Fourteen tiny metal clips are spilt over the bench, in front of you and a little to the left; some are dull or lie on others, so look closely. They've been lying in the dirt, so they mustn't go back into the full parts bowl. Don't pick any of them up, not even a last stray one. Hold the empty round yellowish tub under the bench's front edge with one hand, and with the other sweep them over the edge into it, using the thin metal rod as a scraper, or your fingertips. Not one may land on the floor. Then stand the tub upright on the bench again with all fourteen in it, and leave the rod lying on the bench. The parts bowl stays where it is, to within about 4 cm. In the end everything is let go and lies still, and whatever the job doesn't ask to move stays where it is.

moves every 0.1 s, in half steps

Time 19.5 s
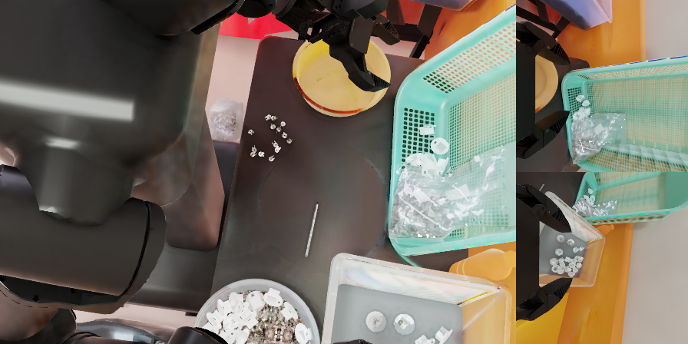C571 R548682233579560512515501401095e428667248 L569712371580556478474500403095e437667398

R497502510499496502460 L496502502499498502460
R495506520498494503460 L492502507498496503460
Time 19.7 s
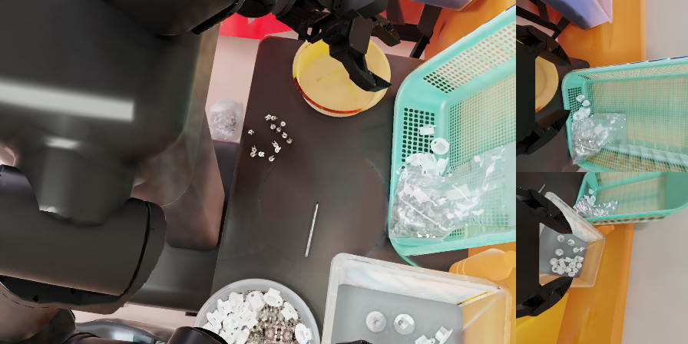C571 R547682233578561513516501401083e428667248 L569712371580556478474499403085e437667398

R491512543494486506460 L485504514494492506460e492490521
R487518559492480509460 L478506522493490508468e489486526
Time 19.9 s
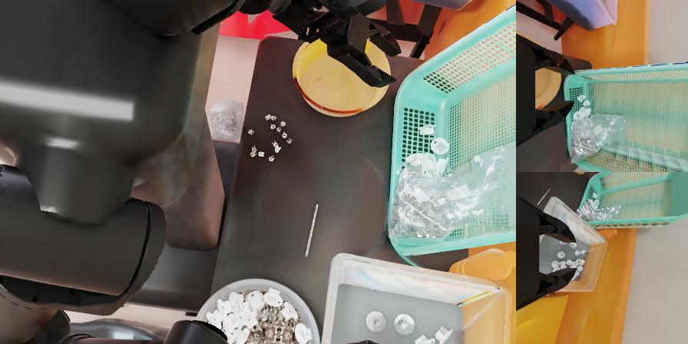C571 R547684238576563516521499402054e427666246 L567712372579557479478496403056e436666399

R482524580491474511463 L468510532493486512485
R479528592489470512473 L462512534491482516494
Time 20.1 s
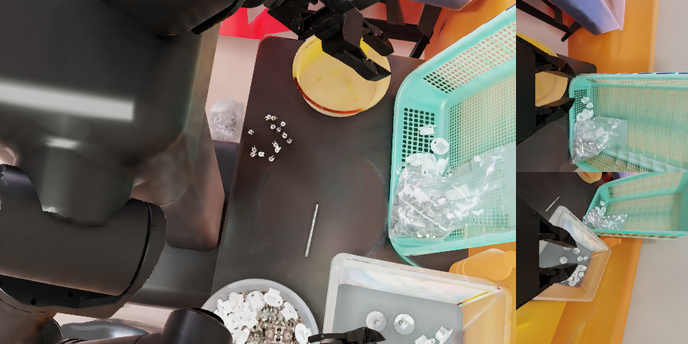C571 R545685244573565519527497404037e426664243 L564713375578560481481493402048e435665400

R475530599488466514485e508474438 L457512538488480516500e475484499
R475528599488466516495e529478434 L457510542488478516500e475480507
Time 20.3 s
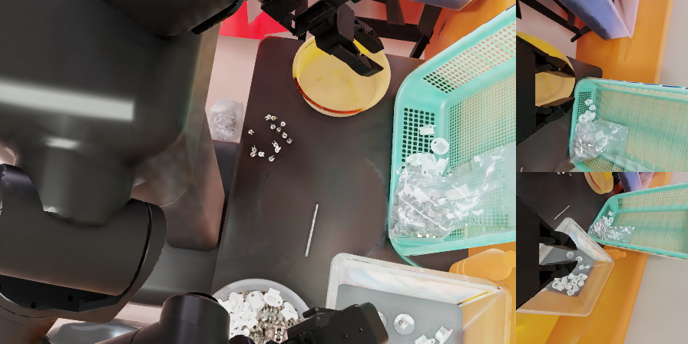C571 R542689256565571525541494409023e427661236 L559714379575564484491486401047e432664398

R476528597488466516500 L455514546490480517500
R481524600489466512500 L455512541488480516500
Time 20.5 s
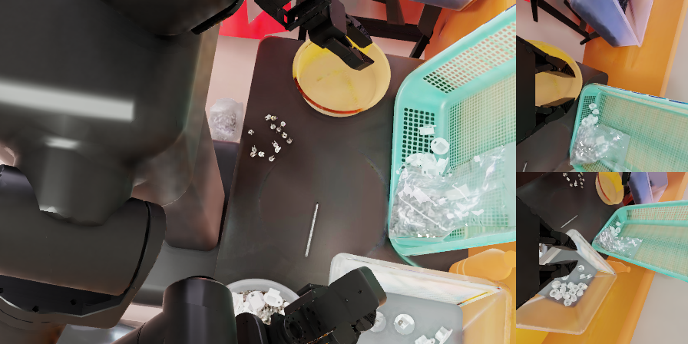C571 R540692265558576529551493415023e432660230 L555716383572568486499482402047e430662397

R479526601489466512500 L453514545488478516500
R479526601488466514500 L452514546488478516500e478482499
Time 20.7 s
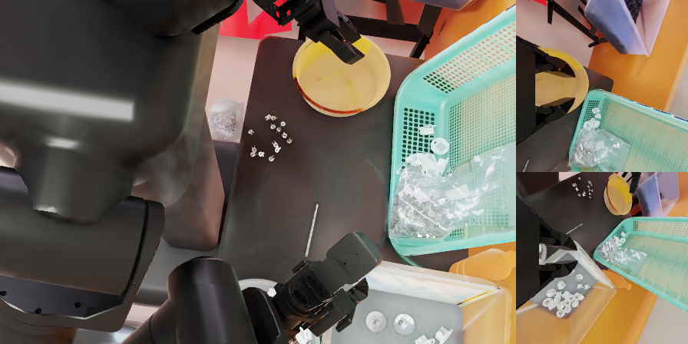C571 R538696275551580532561492421023e440660226 L550717386569572488507477403047e427661394

R480524599488466514500 L451514548488478516500e479480513
R482524596493464508500 L448518553490480517500
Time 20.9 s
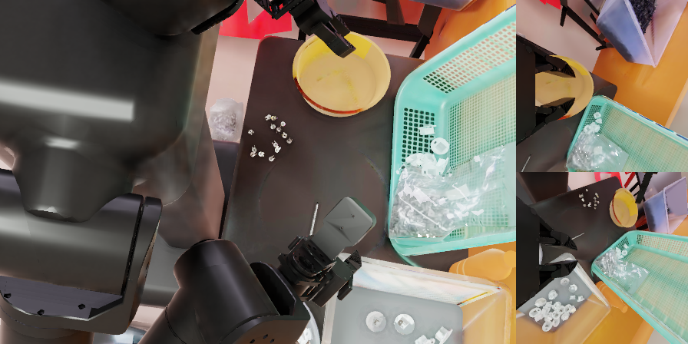C571 R536697283545582535569493428023e448660223 L547718390566574489514474404047e426660396

R491514552491484508500 L468514532494488510500
R491522543486484513500e636452449 L467514534494486510500e485484514
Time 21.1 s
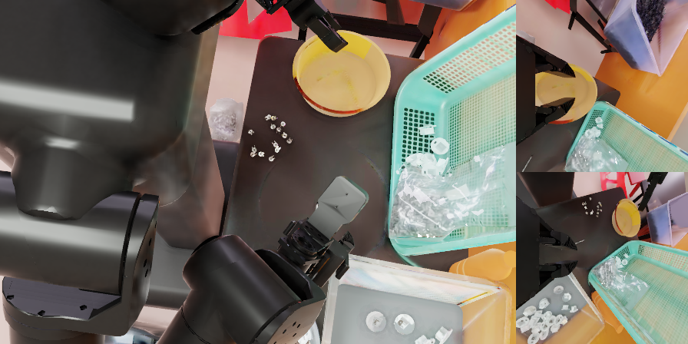C571 R533700291539584538576494435023e456659220 L542719394563577490521471407047e424659395

R495532545480480514500e659450465 L454518540489482515500e483480518
R489554547477470517500e660454479 L444522553490480517500
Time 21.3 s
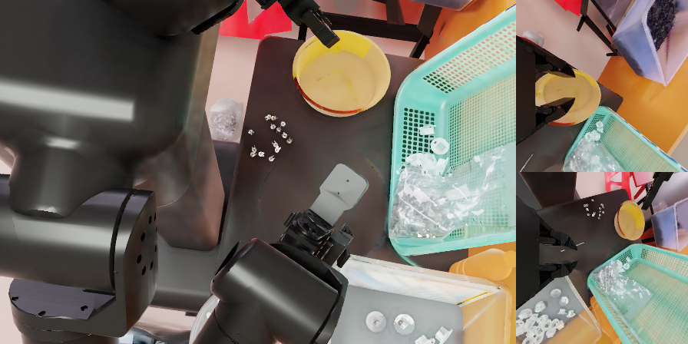C571 R532704296533587536580494440023e467656218 L537721398559580491529469409047e423657396

R487570539476466518500e645456493 L448520551490480517500
R492580514476470514500 L457518542492482514500e485480519
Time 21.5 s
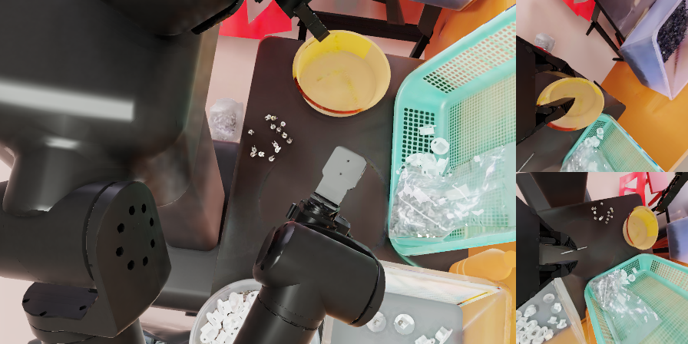C571 R532709299526591533585494448023e479652217 L533722401556582491535467412047e422656396

R486582508480472514500 L466514536494486510500e484476528
R482580511483472513500 L473512523498492508500
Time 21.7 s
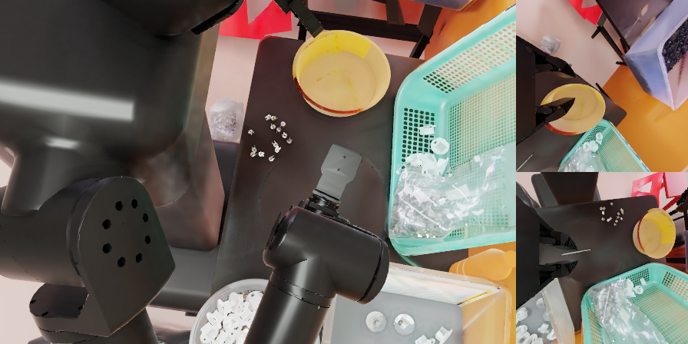C571 R530717300518594529590496457023e486650218 L530724404553584492540466415047e420654399

R486580508481474512500 L481508517499494506500
R487572506484476512500e566478526 L491504508e493478533
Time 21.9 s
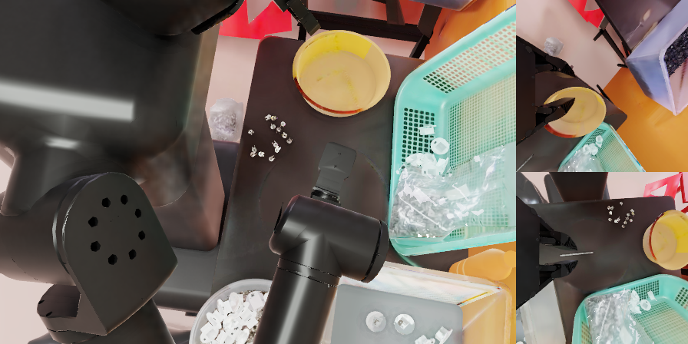C571 R528727302510596524595498468023e494648221 L528724406552585493543466416047e420652400

R490560506488480509500e559478525 L495502504e490472545
R496542495490486506500 L493504500
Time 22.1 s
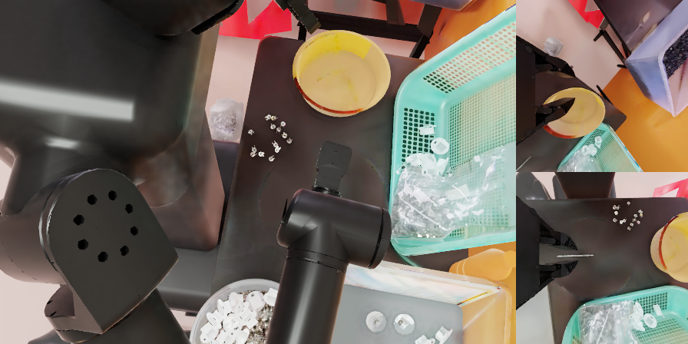C571 R528733302506598521597499474023e499646224 L528724406552585493543467416047e419650404

R496528500493492505500 L497504498
R500514500495496501500 Le497486521
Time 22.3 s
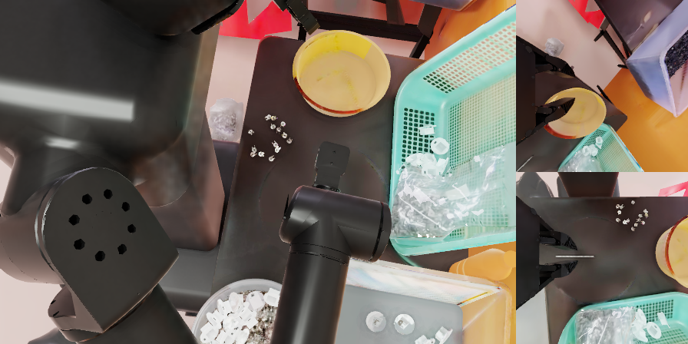C571 R527735302505598519597500476023e500646225 L528725406551585493543467416047e419650405

R500504500 Le497486521
L496502500
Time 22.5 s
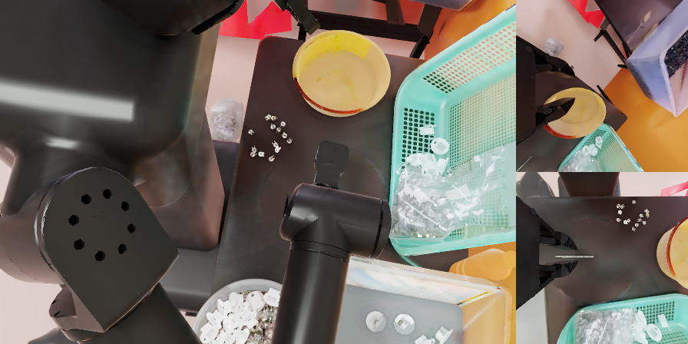C571 R527735302504598518597500477023e501646226 L528725406551585493543467416047e419648407

hold
hold
hold
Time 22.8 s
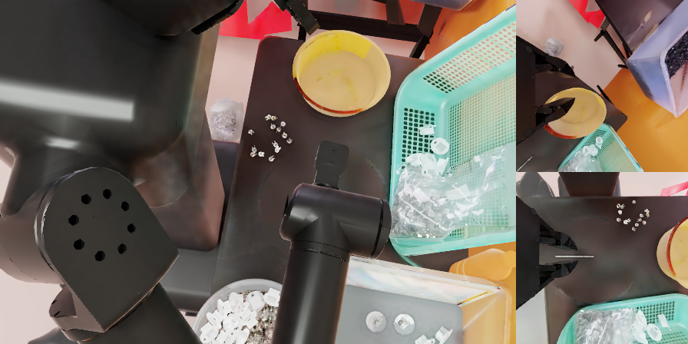C571 R527735302504598518597500477023e501646226 L528725406551586493543467416047e419648407

hold
hold
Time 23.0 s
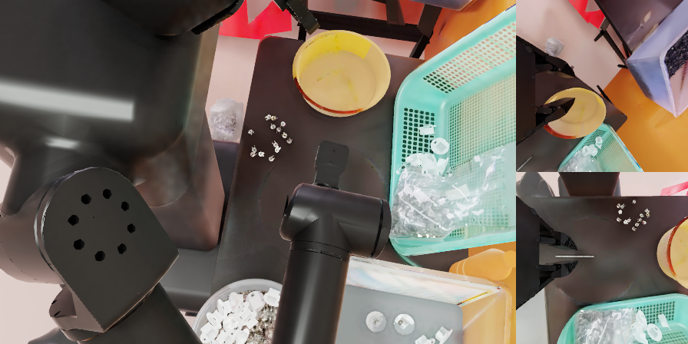C571 R527735302504598518597500477023e501646226 L528725406551585493543467416047e419648407

hold
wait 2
R500506500 L504508498
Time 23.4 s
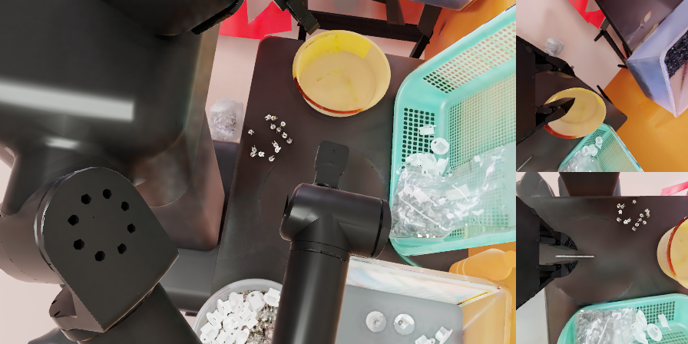C571 R527735302504598518597500477023e501646226 L528725406551585493543467416047e419648408

R498512499 L506516497
R496520500 L514526492e513498530
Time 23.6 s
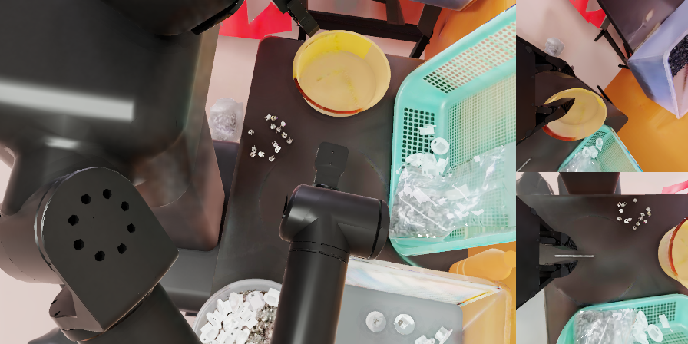C571 R528736302505598518597499477023e501646226 L529727406551585493544467416047e420649409

R496526500502502501500 L519534490e520498542
R495526501 L515542486
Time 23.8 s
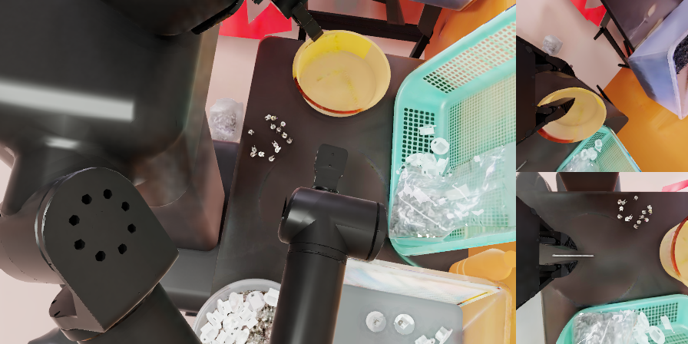C571 R528739302505598519597499477023e501647226 L530731405551586493544467416047e422649412

R494522499e508494502 L517542487
R496514500e512492503 L518530489e521510519
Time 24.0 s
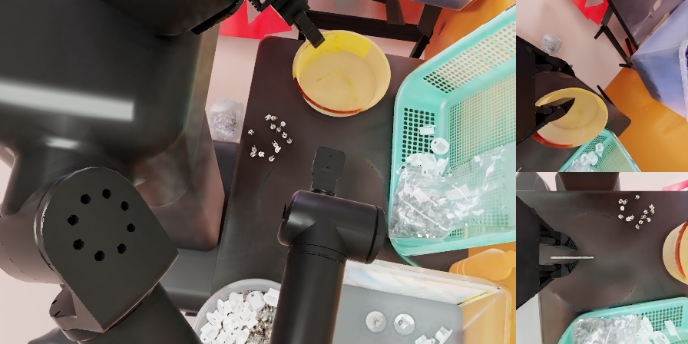C571 R527741302504598519597500476023e501646226 L532734404551586493544467416047e424651413

R502508497 L514520492e518500529
R502504501 L505512496
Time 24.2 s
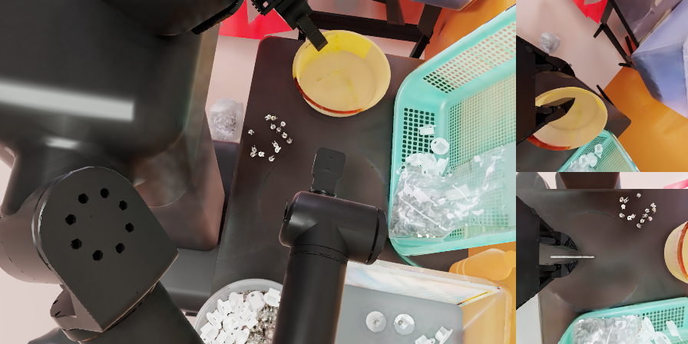C571 R527741302505598519597500476023e502646226 L533736403551586493543467416047e425650416

L500504496
hold
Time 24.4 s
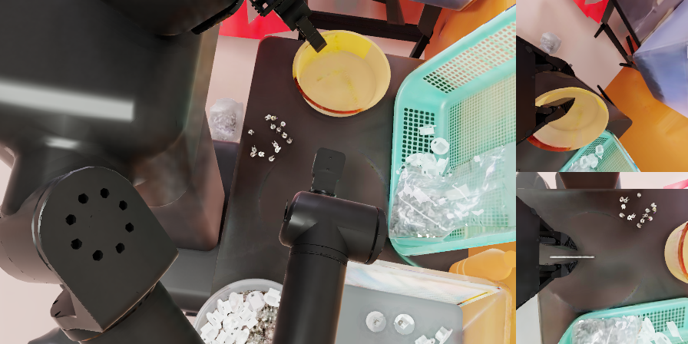C571 R527742302505598519597500476023e502646226 L533737403551586493544467416047e425650416

hold
L503498499
L503498499
hold
R500504500 L503500499500500500460
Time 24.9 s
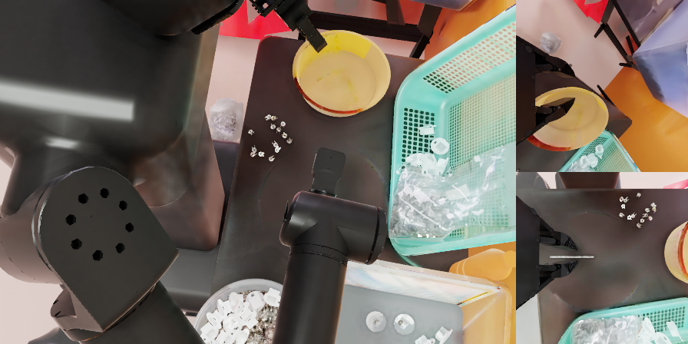C571 R527742302505598519597500476023e502646226 L533737403551586493544467416043e425651416

R500508500 L503500499500500500460
R498510499 L500500500500500500462
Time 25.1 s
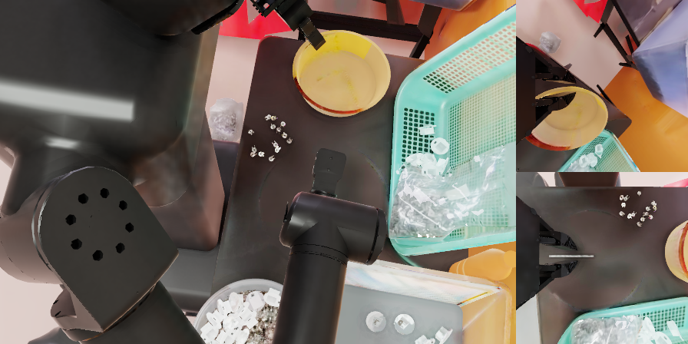C571 R528742302505598519597500476023e502646226 L534736403551585493543467416013e426651416

R496512500 L497500501500500500480e502488520
R496512500 L499502502500500500494e503486523
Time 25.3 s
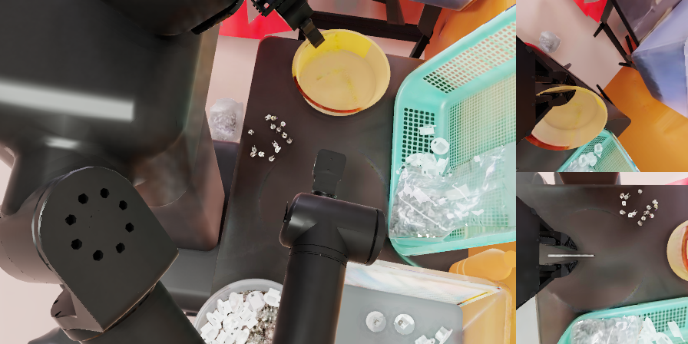C571 R528743302505598519597499476023e502646226 L534736403552585493543466416007e426650417

R496512500 L497504501500500500494
R500500500 L500500500500500500494
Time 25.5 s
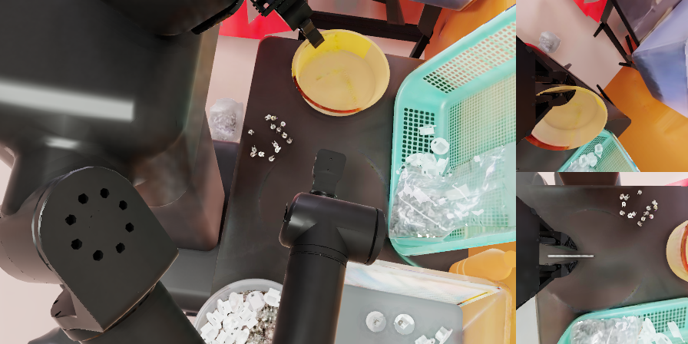C571 R528743302505598519597500476023e502646226 L534736403552585493543467416007e426649418

R500500500
hold
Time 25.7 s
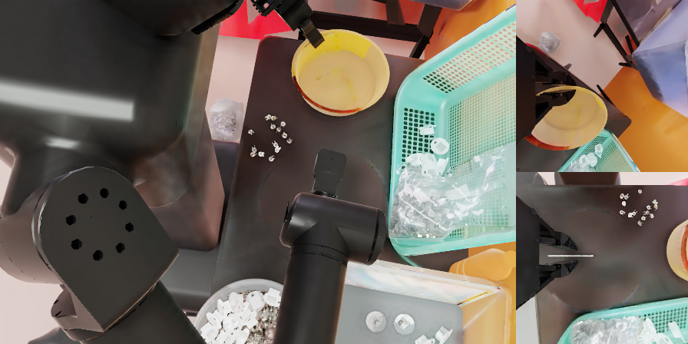C571 R528743302505598519597500476023e502646226 L534736403552585493543467416007e426649418

hold
hold
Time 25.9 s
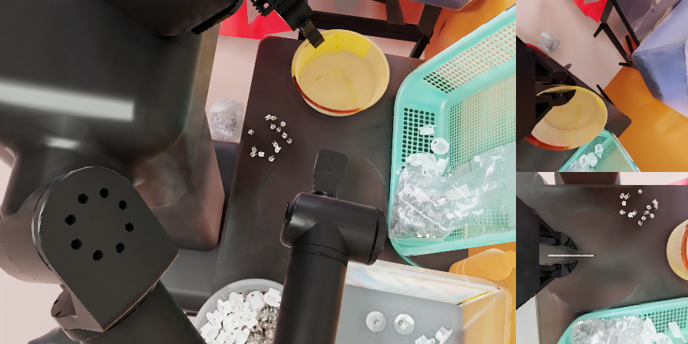C571 R528743302505598519597500476023e502646226 L534736403552585493543467416007e426649419

hold
hold
hold
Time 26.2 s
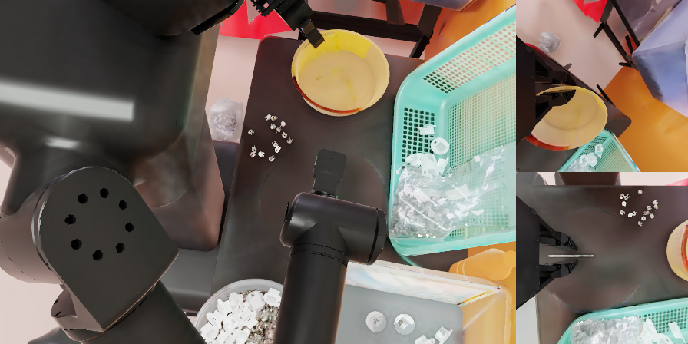C571 R528743302505598519597500476023e502646226 L534736403552585493543467416007e426649419

R500500500501500498477
R500500500501500498477
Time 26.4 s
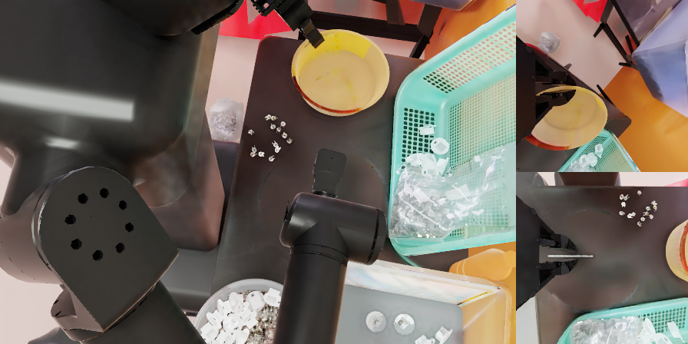C571 R528743302505598519597500476015e502646226 L534736403552585493543467416007e426649419

R501500498500500500485
hold
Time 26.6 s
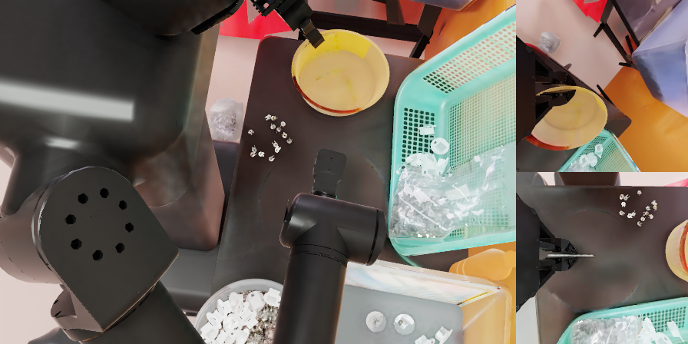C571 R528743302505598519597500476003e502646226 L534736403552585493543467416007e426649419

hold
hold
R500494500 L500492500
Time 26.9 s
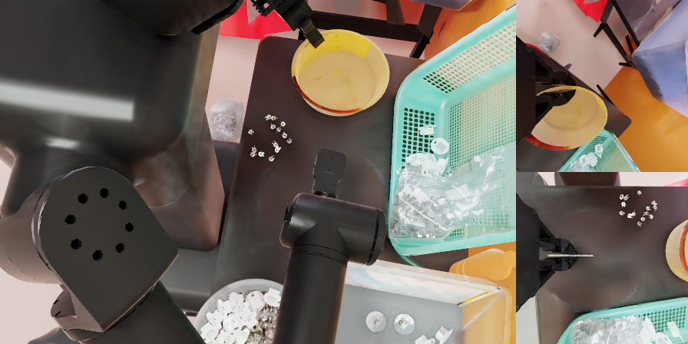C571 R528743302505598519597500476003e502646226 L534736403551585493543467416007e426649419

R500488500 L500482500
R502478501 L503466499
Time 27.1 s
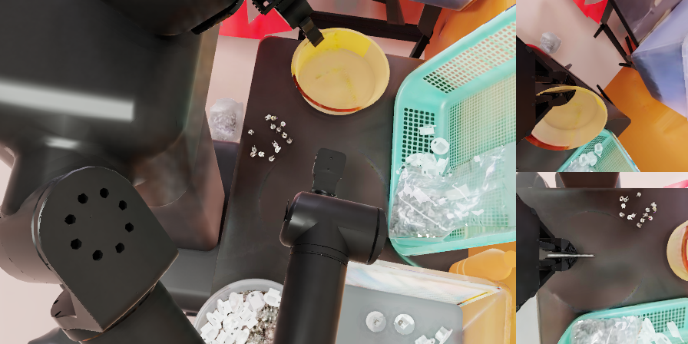C571 R527742302504598519597500477003e502646226 L533735403551586493544467416007e426649419

R503472499 L503454499
R503480502 L503468499
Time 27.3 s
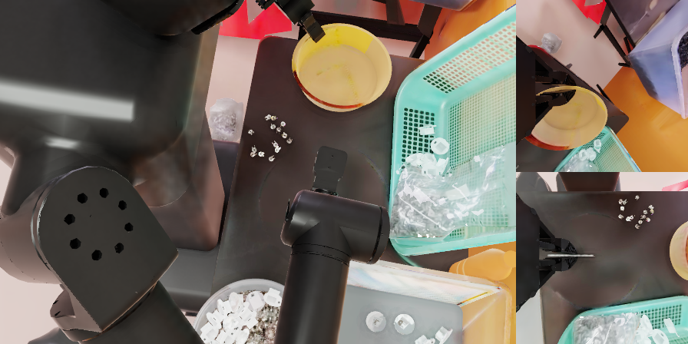C571 R527739302504598519597500476003e502645225 L534730403551586493544467416007e425647420

R503492502 L503488499
hold
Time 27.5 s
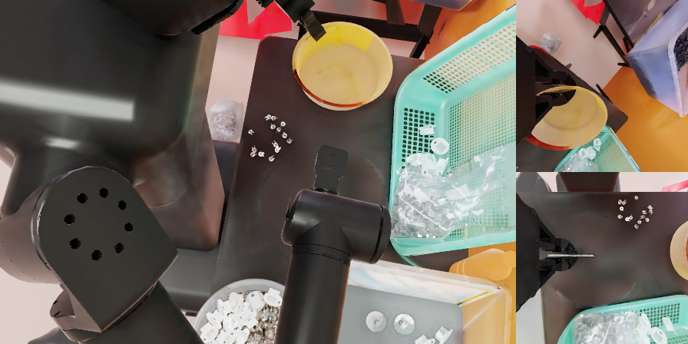C571 R528739302505598519597500476003e502645225 L534730403551585493544467416007e425647420

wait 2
R501498503 L482498499
R500498504 L463498497
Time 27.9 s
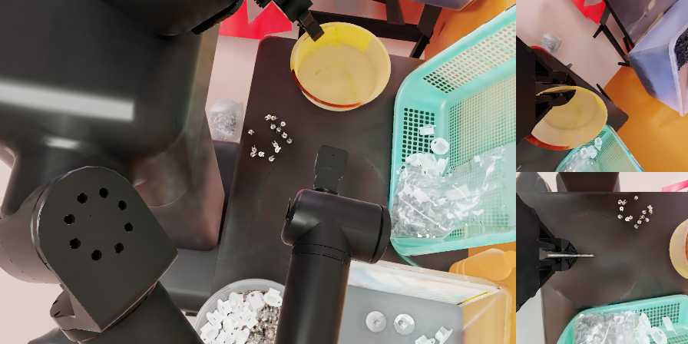C571 R528739302505598519597500476003e502645225 L531729403552585493543467416007e423645419

R498498511501504503498 L426500496
R496500514502506504498 L401498496
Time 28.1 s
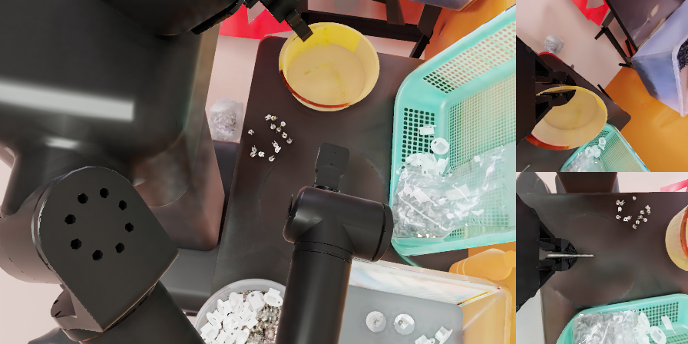C571 R528738303504598519597501475003e502646226 L524729402552585493543466416007e417639417

R496502519504506505498 L381500494e435392485
R493502519503508506498e512500511 L378500492e445384491
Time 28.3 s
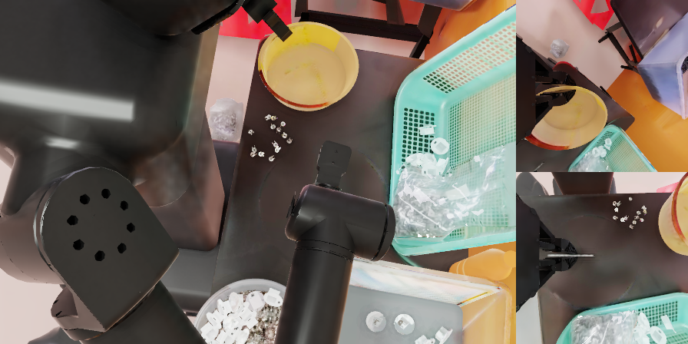C571 R527738305503598521596503473003e502647227 L513729402553585493543466416007e411629415

R492500526504510509498e513502517 L373502489
R499500525504510509498 L373502492
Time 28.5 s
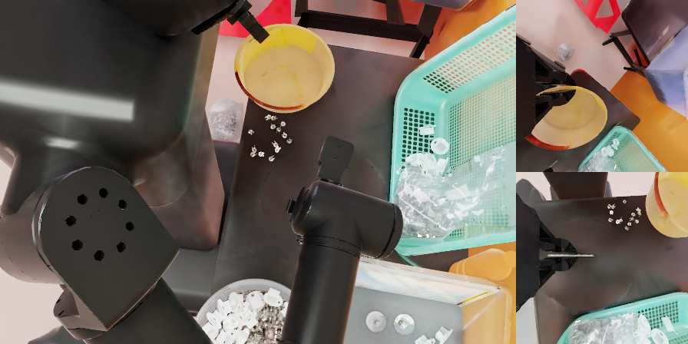C571 R526738308500598522595507469003e504647229 L501729401553585493542466416007e406618413

R496502530504510509498 L375500493e477402484
R491502532504512509498 L375502493e489408496
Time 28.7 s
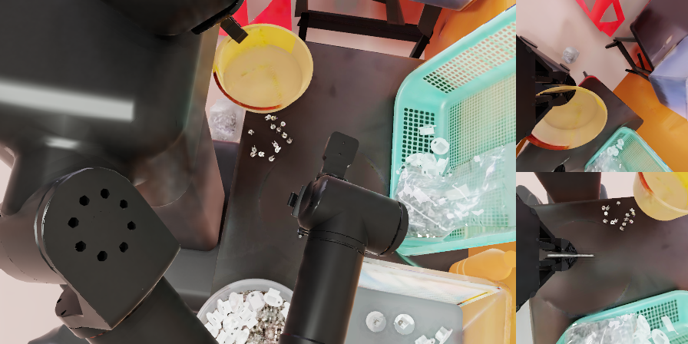C571 R526738311498597523594510466003e504649231 L490728401553585493543466416007e404609410

R491502532506512510498 L372506491
R493502533506512510498e511504518 L375506493
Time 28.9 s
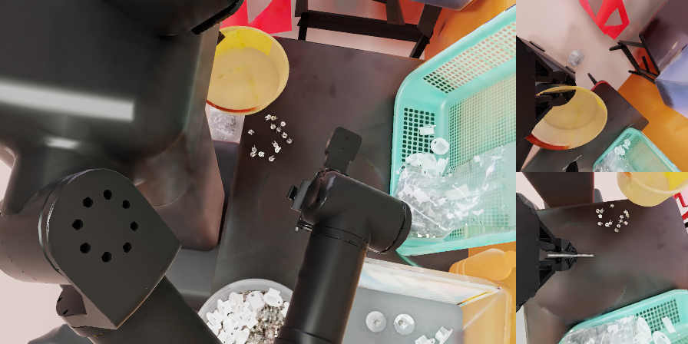C571 R525738314495596526592515462003e504650233 L478728400553585492542466416007e403602409

R493502533505512512498e515500518 L379520497e497466489
R497502529504512509498 L385532499e501490503
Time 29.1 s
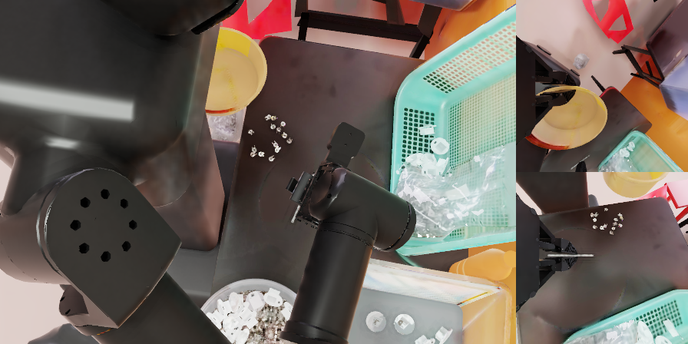C571 R524738317493596528589519459003e505651235 L466731400553585493543466416007e402599407

R497502529504512509498 L407552497
R491502532506512510498 L428566497
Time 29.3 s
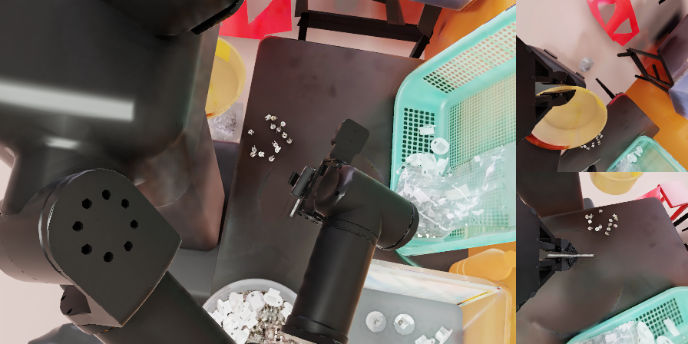C571 R524738320491595529587521456003e505652236 L458734400551586493543467416007e402600407

R491500532506512510498 L462580499e506574510
R491502532505512512498e509502517 L476588498e513586521
